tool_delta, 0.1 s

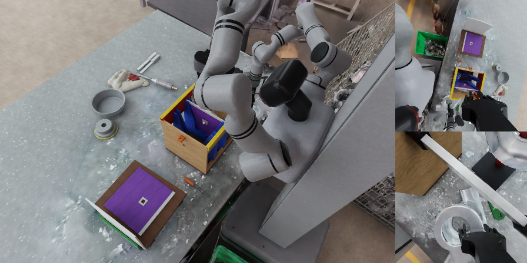R 260 1041 875, 0 100 -1, -9 1 100, 62. L 37 608 573, -13 98 12, -90 -17 40, 25. Camera 1090, 0 83 56, 100 0 0

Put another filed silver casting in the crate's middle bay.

R498504500499499500501 L500500500500500500501
